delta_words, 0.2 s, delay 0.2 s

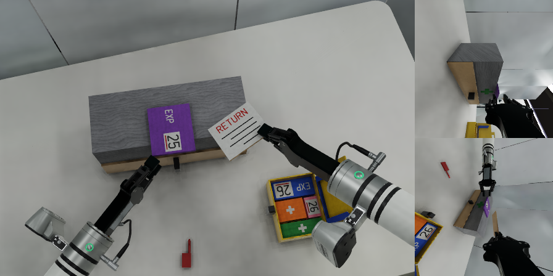R 95 688 254, -69 37 62, -35 -92 17, 3. L -98 771 220, 58 0 81, 0 -100 0, 26. Camera 900, 0 94 33, 100 0 0

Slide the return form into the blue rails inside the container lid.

R right 26 up 3 near 5 tipnear 4 ccw 8 tipright 7 close 3 L tipaway 0 open 1
